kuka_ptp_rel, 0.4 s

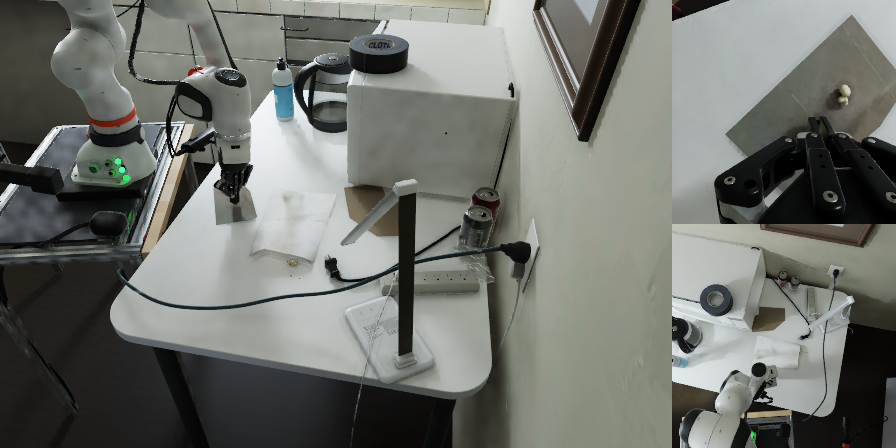R joints -4 11 -18 -161 8 165 5, 300 -136 22, -12 6 -99, 57 82 -2, 7. Camera 497 -1176 795, 5 76 -64, 100 -7 0

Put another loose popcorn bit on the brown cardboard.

PTP_REL {A1 -0.04, A2 -0.10, A3 -0.04, A4 -0.04, A5 -0.07, A6 -0.05, A7 0.00}
GRIP(0.0)
